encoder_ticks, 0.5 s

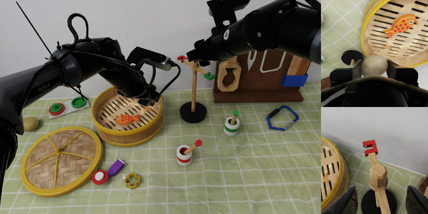R joints 25 108 -95 -7 31 12, 500 -71 239, 70 29 -65, 39 -92 1, 42. L joints -19 117 -97 -10 46 19, 476 86 131, 40 -27 -88, 58 82 1, 44. Camera 18 20 539, 71 4 -70, -1 -100 -7
2337,3272,967,1965,2404,2181,42,1834,3377,946,1931,2568,2263,44

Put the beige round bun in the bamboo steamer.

2337,3272,967,1965,2404,2181,42,1888,3568,663,1912,2681,2291,42
